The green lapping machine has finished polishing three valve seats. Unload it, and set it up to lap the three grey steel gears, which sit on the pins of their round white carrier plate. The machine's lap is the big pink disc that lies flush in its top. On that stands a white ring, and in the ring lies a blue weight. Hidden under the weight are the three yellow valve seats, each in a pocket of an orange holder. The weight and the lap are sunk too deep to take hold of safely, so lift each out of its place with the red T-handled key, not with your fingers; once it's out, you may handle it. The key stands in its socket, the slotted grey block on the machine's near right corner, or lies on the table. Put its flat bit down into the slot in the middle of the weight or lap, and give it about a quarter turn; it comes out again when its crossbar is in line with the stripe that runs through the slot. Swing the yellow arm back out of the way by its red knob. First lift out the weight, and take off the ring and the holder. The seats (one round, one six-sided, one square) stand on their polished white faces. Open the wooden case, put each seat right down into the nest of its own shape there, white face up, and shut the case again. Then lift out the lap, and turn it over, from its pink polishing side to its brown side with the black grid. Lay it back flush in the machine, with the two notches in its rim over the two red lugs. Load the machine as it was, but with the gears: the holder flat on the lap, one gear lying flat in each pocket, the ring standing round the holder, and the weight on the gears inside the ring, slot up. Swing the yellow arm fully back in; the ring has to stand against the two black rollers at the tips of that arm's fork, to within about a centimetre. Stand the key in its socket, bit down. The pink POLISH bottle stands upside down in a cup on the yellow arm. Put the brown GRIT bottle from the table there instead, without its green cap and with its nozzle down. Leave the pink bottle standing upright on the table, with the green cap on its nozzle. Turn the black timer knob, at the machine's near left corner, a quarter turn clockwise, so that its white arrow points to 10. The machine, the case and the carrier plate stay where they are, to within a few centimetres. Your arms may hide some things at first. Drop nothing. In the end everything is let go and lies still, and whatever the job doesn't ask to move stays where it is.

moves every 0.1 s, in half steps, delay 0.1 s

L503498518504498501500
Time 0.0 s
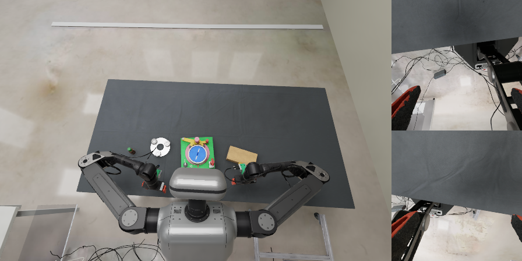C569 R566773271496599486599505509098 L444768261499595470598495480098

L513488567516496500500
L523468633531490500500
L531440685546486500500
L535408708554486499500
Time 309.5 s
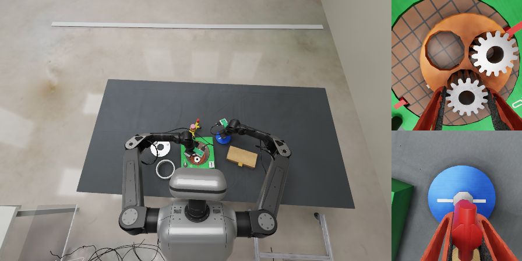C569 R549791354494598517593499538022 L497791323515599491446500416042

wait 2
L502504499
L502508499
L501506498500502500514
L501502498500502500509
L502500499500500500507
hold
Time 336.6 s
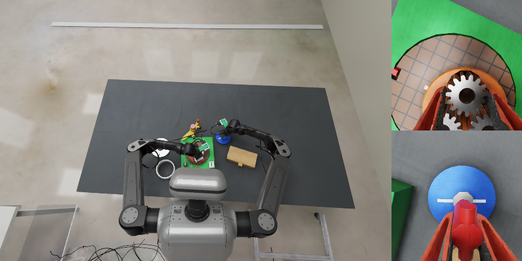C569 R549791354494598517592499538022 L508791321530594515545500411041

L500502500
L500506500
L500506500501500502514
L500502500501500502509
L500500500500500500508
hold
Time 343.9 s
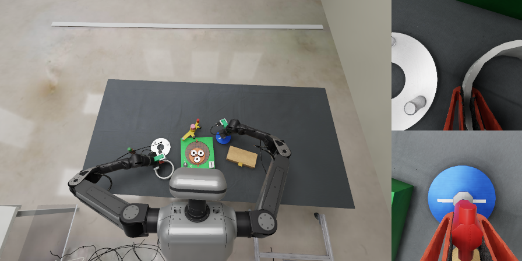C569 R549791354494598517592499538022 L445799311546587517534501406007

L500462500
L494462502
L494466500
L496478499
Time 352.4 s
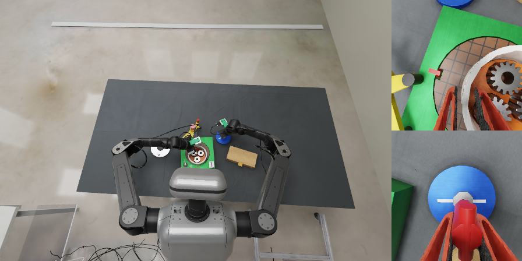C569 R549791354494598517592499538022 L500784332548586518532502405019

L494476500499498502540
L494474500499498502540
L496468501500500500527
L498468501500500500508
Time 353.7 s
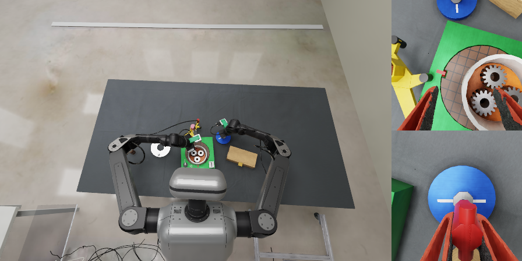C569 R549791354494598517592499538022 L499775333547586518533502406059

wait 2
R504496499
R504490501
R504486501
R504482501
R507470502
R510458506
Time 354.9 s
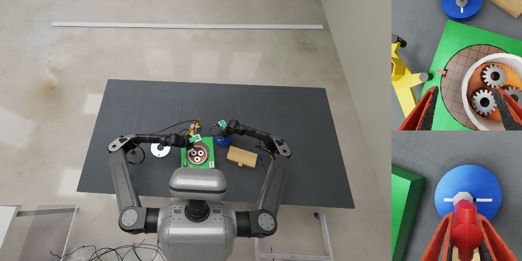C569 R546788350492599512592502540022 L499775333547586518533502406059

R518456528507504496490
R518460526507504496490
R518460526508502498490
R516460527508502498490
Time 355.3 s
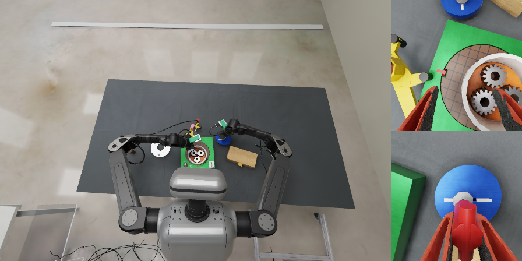C569 R547788350493599512592502539022 L499775333547586518533502406059

R516460529508502498490
R513468523508502498490
R510482514
R507494504
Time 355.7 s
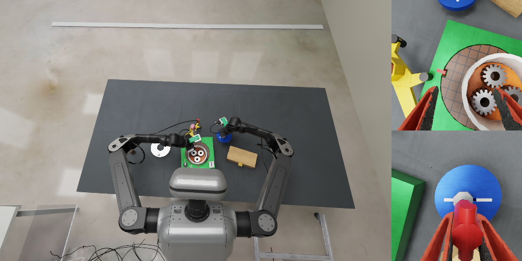C569 R548783353493599516592500539022 L499775333547586518533502406059

hold
hold
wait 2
L476502505498500507500
L413508516496498522500
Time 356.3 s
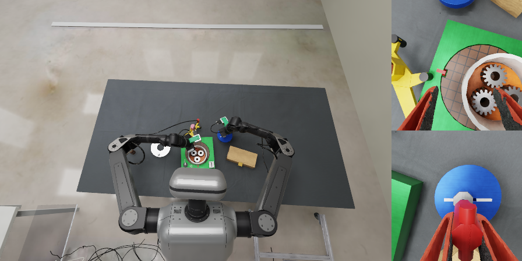C569 R549783353494599516592500538022 L498775332546587517532501405059

L343506525492496538500
L302496526488496545500
L313486513484496540500
L373484504486496525500
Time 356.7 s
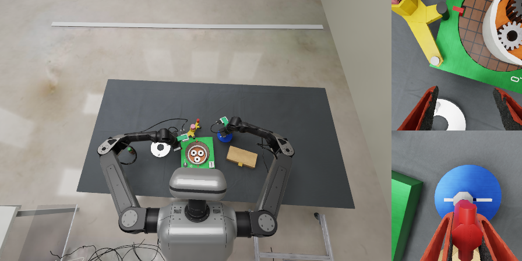C569 R549783353494599516592500538022 L466776333520598508531501405059

L443490504494496510500
L485496506
L501498504
L501498504
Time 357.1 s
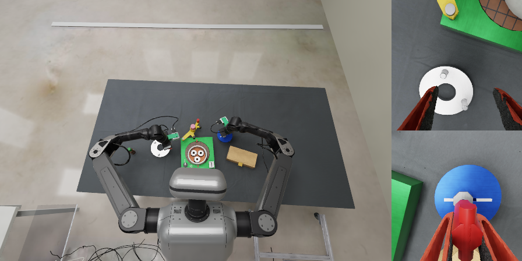C569 R549783353494598516592500538022 L458775334515599506533500405059

L503498503
L503498503
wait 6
R457458489501492502490
R391382458499474504490
R370354445502466506490
R403398471505474505490
R465462495506492500490
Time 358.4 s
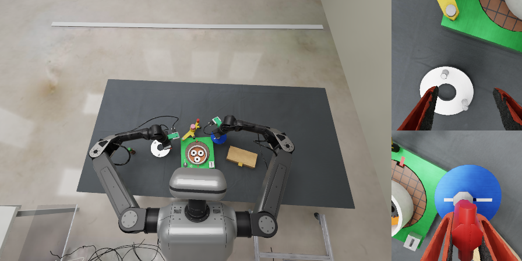C569 R531763345488598514585502553022 L458775334516599506533500405059

R501498504
R504504499
R499504498
R499504498
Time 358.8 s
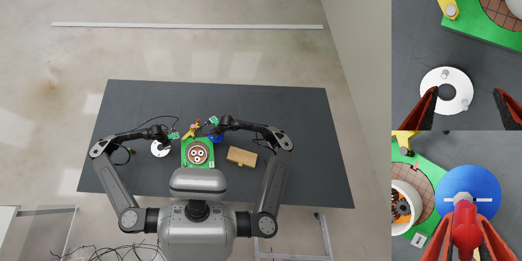C569 R532763345490598515585501552022 L458775334516599506533500405059

R499504498
R499504498
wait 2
R453500467500482500490
R366498386499446498490
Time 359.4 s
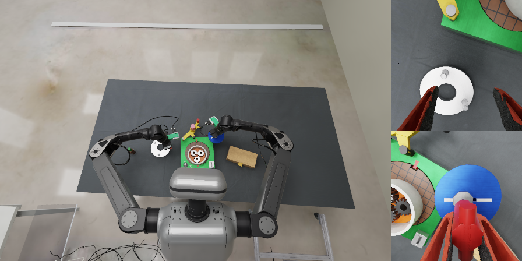C569 R532763345490598515585501552022 L458775334516599506533500405059

R302494306501414498490
R342496345500434500490
R400498387500452500490
R468500461503482497490
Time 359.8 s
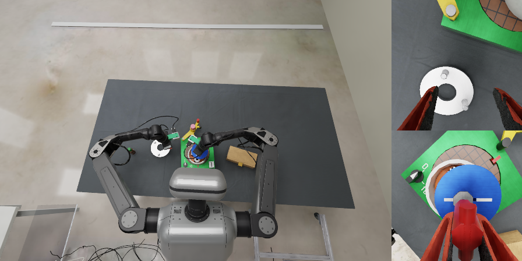C569 R504762317485598510557501582022 L458775334516599506533500405059

R486498481504490499490
R494498493
hold
hold
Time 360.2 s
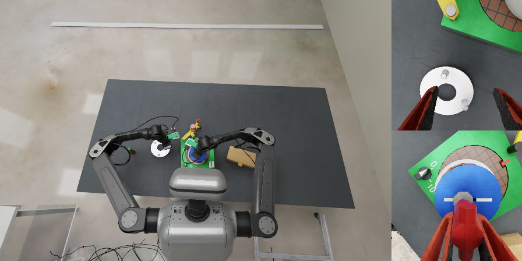C569 R503762315485598510554500584022 L458775334516599506533500405059

hold
hold
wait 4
R498506501
R496518501
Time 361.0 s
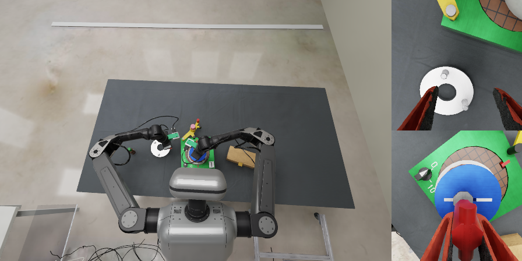C569 R503762315485598511553499585022 L458775334516599506533500405059

R496524499500502500490
R496520495
R498510494
R499504498
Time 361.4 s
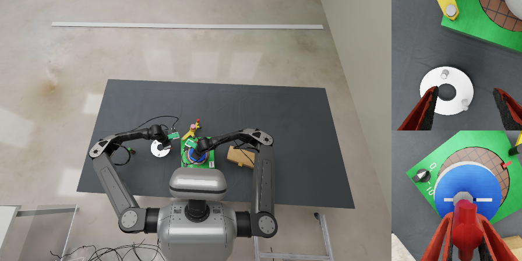C569 R502764315485598512553498585022 L458775334516599506533500405059

hold
R500504500
R499504498
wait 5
R502506501
R503512503
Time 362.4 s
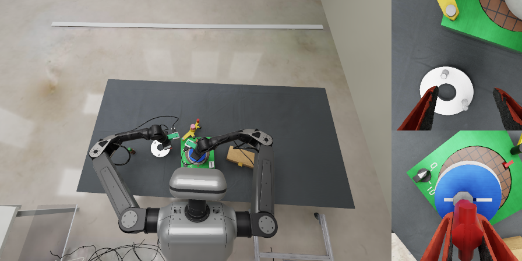C569 R502765315485598511554499584022 L458775334516599506533500405059

R505514503
R504512501
R505506503
R504502505
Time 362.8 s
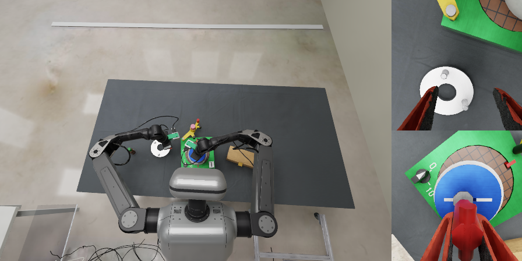C569 R502767315485598511554499584022 L458775334516599506533500405059

R505504505
R505508503
R505510503
R504510501
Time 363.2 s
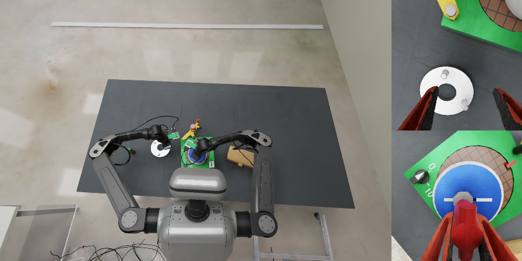C569 R502768315484598511554499584022 L458775334516599506533500405059

R504508501
R504506501
R502506501
R502506501
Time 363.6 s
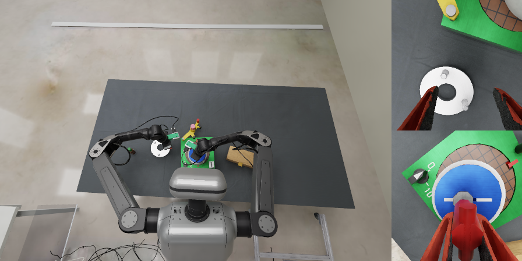C569 R502769315485598511554499584022 L458775334516599506533500405059

R502506501
R502506499
R502506499
R502506499
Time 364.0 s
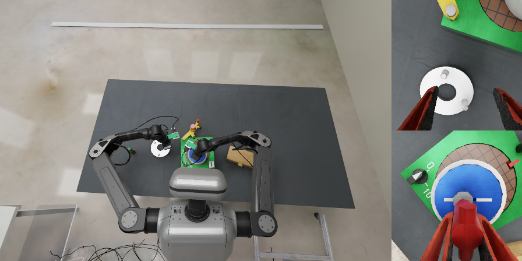C569 R502770315485598511554499584022 L458775334516599506533500405059

R502506499
R502506499
R502506499
R502506501
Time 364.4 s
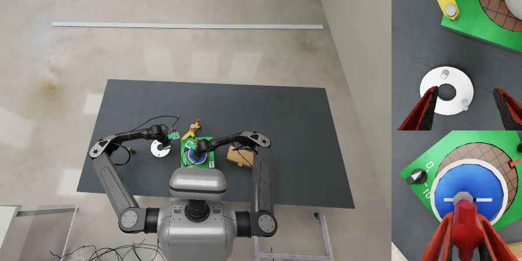C569 R502771315485598511554499584022 L458775334516599506533500405059

R502506501
R502506501
R502504499
hold
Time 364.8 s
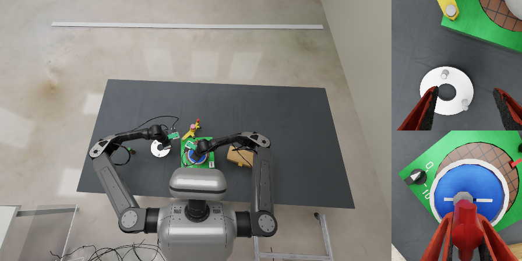C569 R502772315485598511554499584022 L458775334516599506533500405059

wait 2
R504500501498484501490
R505498503498470501490
R505498505498468501490
R507498504498468501490
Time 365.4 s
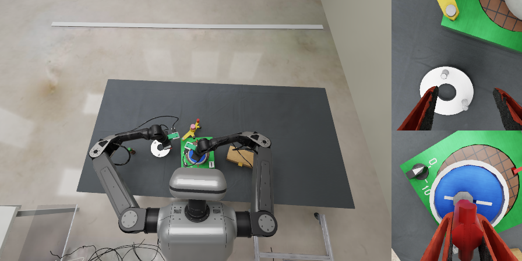C569 R502772315483598508538499592022 L458775334516599506533500405059

R505498505498466501490
R505498505498466501490
R504498505498468501490
R503498503498468501490
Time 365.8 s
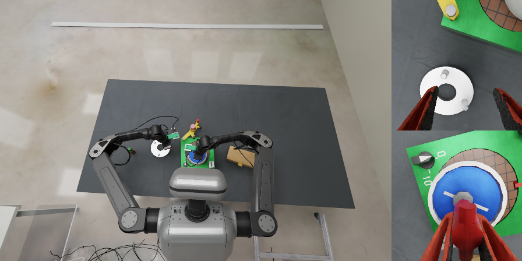C569 R503772316482598503513499599022 L458775334516599506533500405059

R502498501498466501490
R501498502498466501490
R501498502498466501490
R500498500498466501490
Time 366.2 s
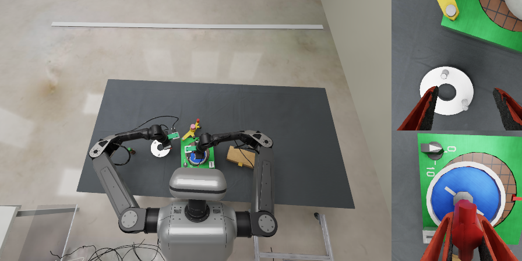C569 R503772317481598499487499599022 L458775334516599506533500405059

R501498502498466501490
R501498502498466501490
R501498502498466501490
R500498500498466499490
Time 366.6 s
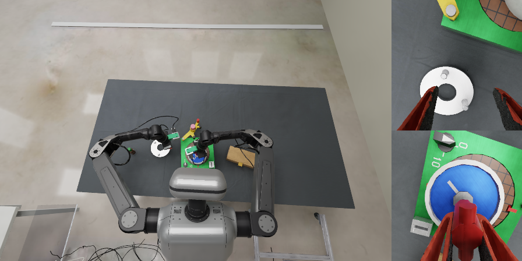C569 R504772318482598494462499593022 L458775334516599506533500405059

R498498501498466499490
R496498499498466501490
R498498499500464500490
R498498499498464501490
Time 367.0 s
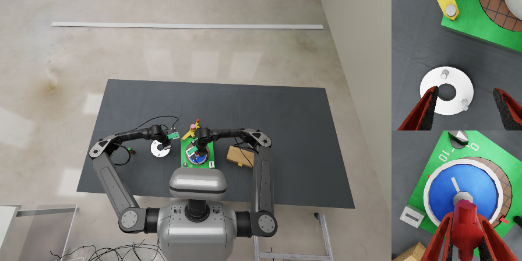C569 R503772319484598489440499580022 L458775334516599506533500405059

R498498499498466499490
R498498499498466499490
R496498499499464498490
R498498499498464499490
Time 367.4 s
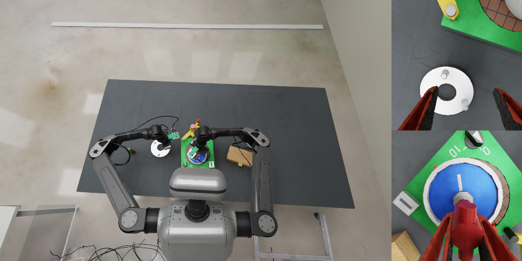C569 R503772320488598486422499562022 L458775334516599506533500405059

R495498497498480501490
R496498495
R496498495
R499498496
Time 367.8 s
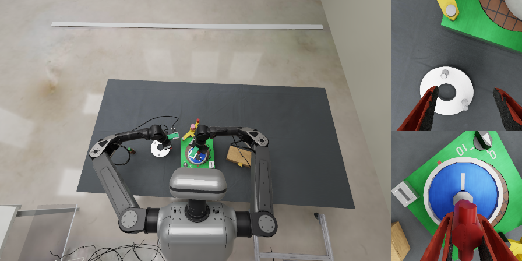C569 R503772320489598484417500555022 L458775334516599506533500405059

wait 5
R499498496
R498500494
R496500493
R496500493
R496500493
hold
R499504498
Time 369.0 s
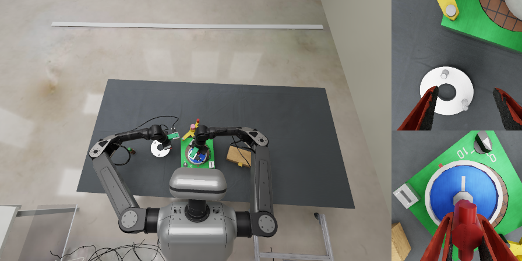C569 R503771319489598484416500555022 L458775334516599506533500405059

R499504498
R499504498
R499504498
R499504498
hold
R500500500
R501498502
R501496502
R498494501
R500488500
R502484499
R502486501
R501492504
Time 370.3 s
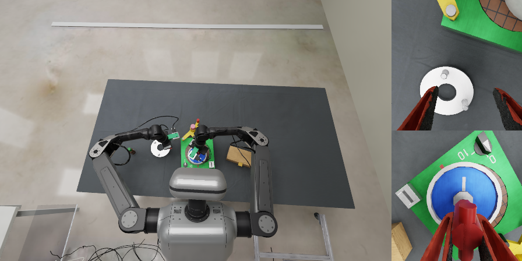C569 R503770318489598484416500555022 L458775334516599506533500405059

R501496504
R501496504
R501496504
R501496504
R501498504
hold
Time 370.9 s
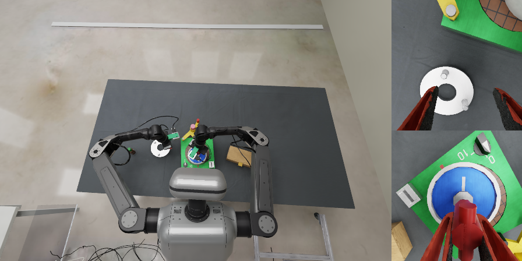C569 R503769318489598484416500554022 L458775334516599506533500405059

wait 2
R508498498500496500490
R523494487500482500490
R545490475500464500490
R568486469501452498490
R583484464501448498490
R587482461499446498490
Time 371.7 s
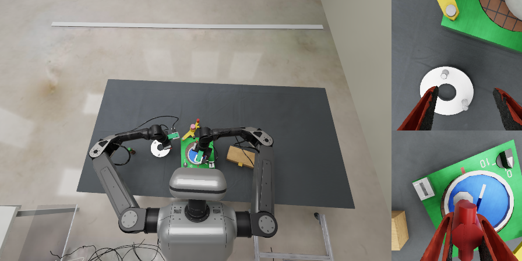C569 R512766311494598481403499524022 L458775334516599506533500405059

R582484465499450498490
R569486472499462498490
R547492483499476498490
R526496495501492498490
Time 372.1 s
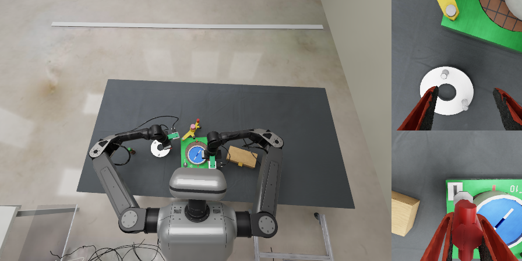C569 R524764305500598479400499495022 L458775334516599506533500405059

R511500501
R504500501
R504500501
R504500501
R504500501
hold
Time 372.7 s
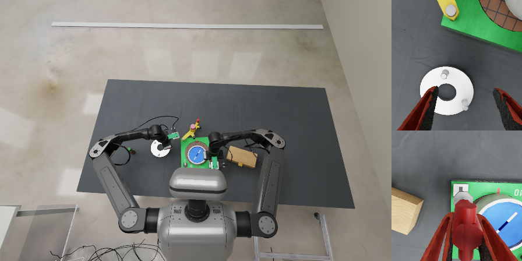C569 R525764305501598480400500494022 L458775334516599506533500405059

hold
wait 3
R501524504
R503570510501504502490
R503588503498506501490
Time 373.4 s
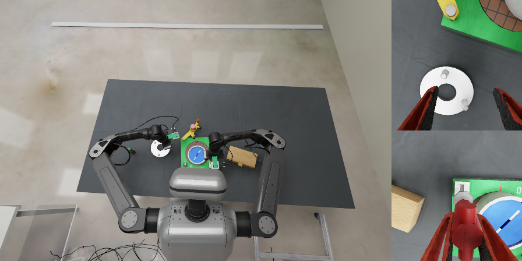C569 R525767308501599483400500495022 L458775334516599506533500405059

R504562491494504500490
R501526487494500500490
R499506496
hold
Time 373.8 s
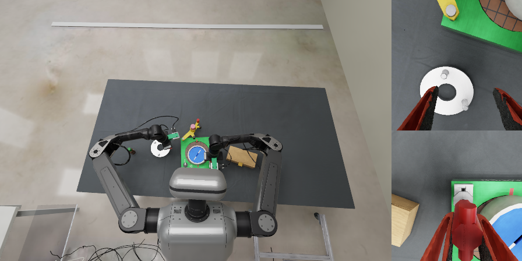C569 R525775306501598481400500497022 L458775334516599506533500405059

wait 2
R499504498
R499504498
R498504494
R496504495
R496504495
R496504495
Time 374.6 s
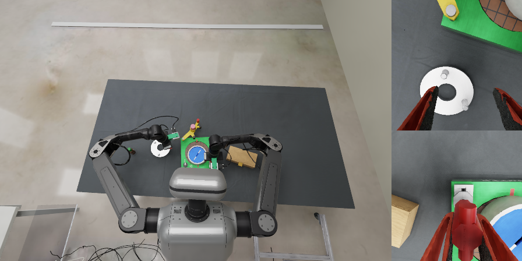C569 R525776306501598480400500497022 L458775334516599506533500405059

R496506495
R498506494
R498504494
R498502494
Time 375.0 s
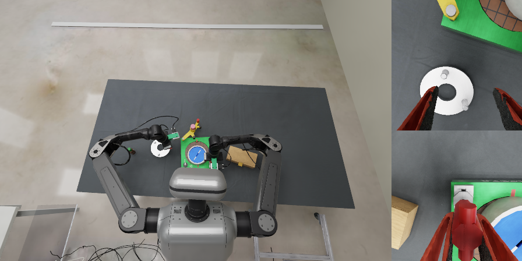C569 R525776306501598480400500497022 L458775334516599506533500405059

R497500497
R497500497
hold
hold
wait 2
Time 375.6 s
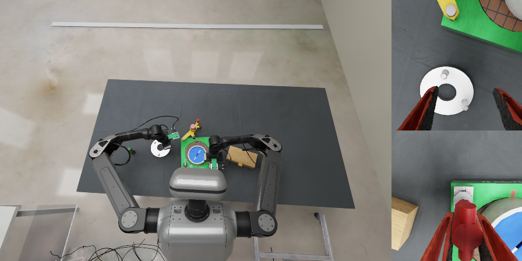C569 R525777305501598480400500496022 L458775334516599506533500405059

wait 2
R500502500
R501504502
R501506502
R502506501
R502506501
R501506504
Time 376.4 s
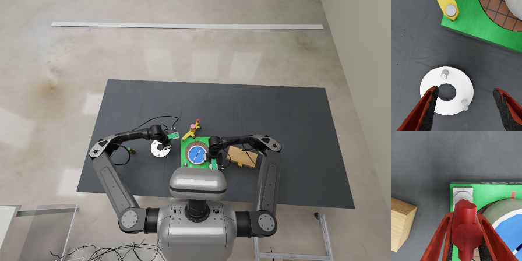C569 R525777305501598480400500496022 L458775334516599506533500405059

R501506504
R503504503
hold
hold
